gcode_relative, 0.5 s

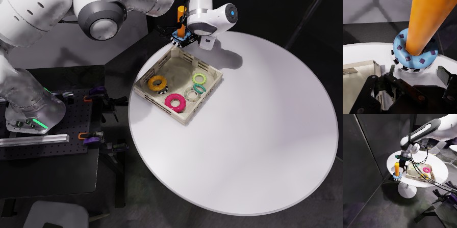R 617 367 36, -35 48 -80, 80 60 0, 88. Camera 469 -437 826, 4 45 -89, 100 -8 0

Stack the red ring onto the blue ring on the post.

G91 G1 X-1.6 Y-65.2 Z42.3 A-3.0 B-3.7 C10.3 S87.8
